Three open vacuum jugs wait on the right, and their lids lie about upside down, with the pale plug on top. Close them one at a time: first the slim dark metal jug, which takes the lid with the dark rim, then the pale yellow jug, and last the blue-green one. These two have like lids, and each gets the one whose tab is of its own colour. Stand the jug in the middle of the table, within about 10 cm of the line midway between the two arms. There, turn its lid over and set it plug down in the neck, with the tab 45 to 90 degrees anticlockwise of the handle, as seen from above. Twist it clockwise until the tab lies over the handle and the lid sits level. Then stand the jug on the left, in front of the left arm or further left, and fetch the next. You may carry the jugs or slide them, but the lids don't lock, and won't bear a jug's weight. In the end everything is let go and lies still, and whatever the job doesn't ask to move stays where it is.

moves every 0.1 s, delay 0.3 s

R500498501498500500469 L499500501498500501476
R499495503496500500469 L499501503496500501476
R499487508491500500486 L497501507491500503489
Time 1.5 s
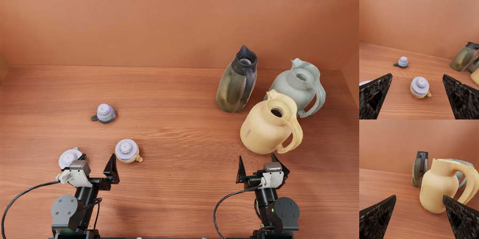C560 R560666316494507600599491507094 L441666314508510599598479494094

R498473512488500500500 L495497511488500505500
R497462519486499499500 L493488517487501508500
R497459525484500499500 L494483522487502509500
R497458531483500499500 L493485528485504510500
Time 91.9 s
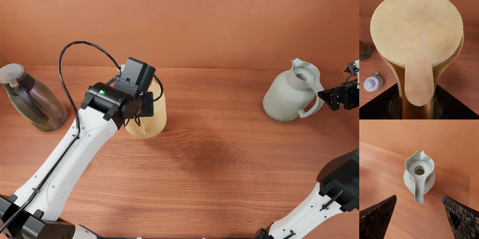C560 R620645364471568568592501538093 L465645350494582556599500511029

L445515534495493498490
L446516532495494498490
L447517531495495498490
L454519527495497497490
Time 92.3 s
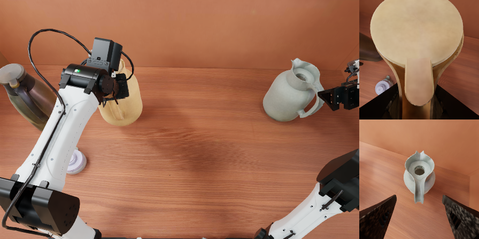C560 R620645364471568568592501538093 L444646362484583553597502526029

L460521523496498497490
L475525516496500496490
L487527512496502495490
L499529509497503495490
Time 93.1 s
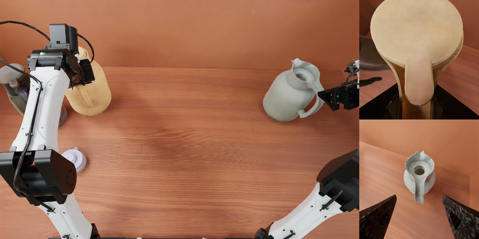C560 R620645364471568568592501538093 L418650375476581553593503537029

L507531495496503495490
L508527493498502496490
L509524489499502496490
L510520483501502497490
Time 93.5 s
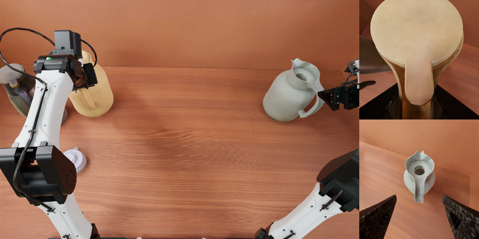C560 R620645364471568568592501538093 L419657376477583551593504536029

L510517480503502497490
L510518480503502498490
L510519480502502498490
L510517483
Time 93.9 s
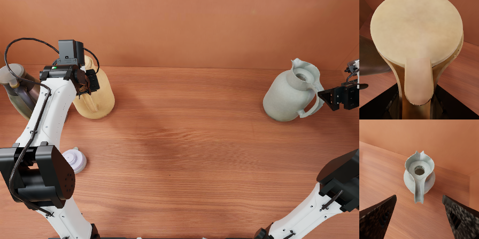C560 R620645364471568568592501538093 L419662374476581554593503536029

L510516485499502498490
L509516488497502498490
L509516489497502498490
L509516490496502498490
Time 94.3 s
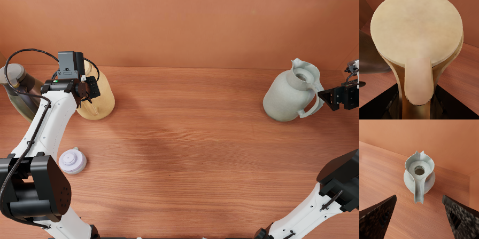C560 R620645364471568568592501538093 L419663371476577559593501536029

L509516490496502497490
L508516491496502497490
L508516491496502497490
L508515492496502497490
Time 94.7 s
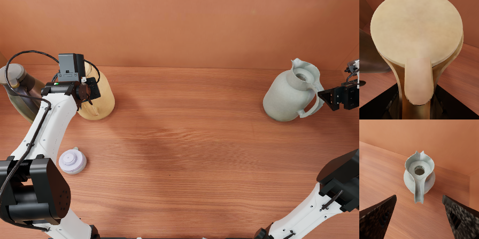C560 R620645364471568568592501538093 L419663371476577559593502536029

L508515493496502497490
L507515495496502497490
L506514497496502497490
L505514497496502497490
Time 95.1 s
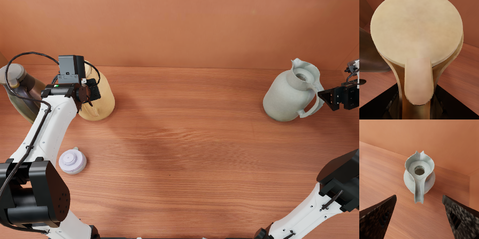C560 R620645364471568568592501538093 L420663370476576560593501536029

L505513498496502498490
L505513498496501498490
L504513498496501498490
L504512498496501498490
L504512498496501498490
L504512498496501498490
L504511498497501498490
L504511499497501498490
L504511499497501498490
L504509499497501498540
L504508499497501498540
L502497496499500500528
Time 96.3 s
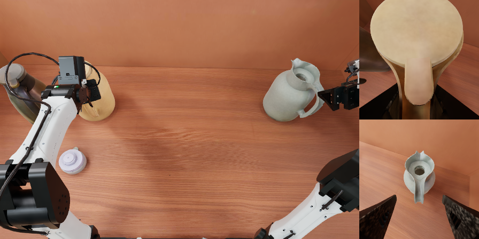C560 R620645364471568568592501538093 L420663369476576560593501536029

L495481493501498502500
L496466483502496503500
L498451477505495503500
L500449470505488501500
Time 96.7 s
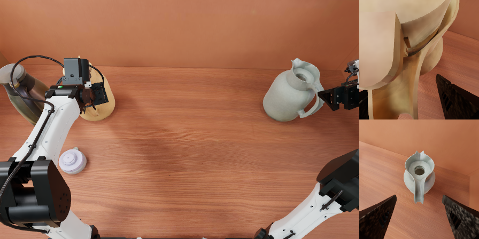C560 R620645364471568568592501538093 L424668366482582554595499532069

L500457463503482499500
L493481459497470496500
L484500457494459495500
L472510461495449496500
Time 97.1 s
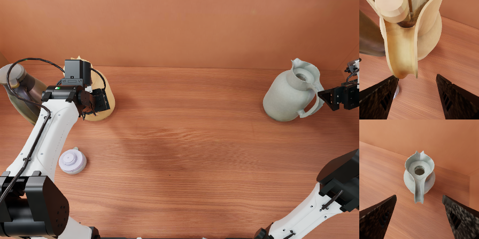C560 R620645364471568568592501538093 L430664353484588545593498536069

L465514464497443499500
L459514470501439502500
L455515475502436505500
L452519479502435508500
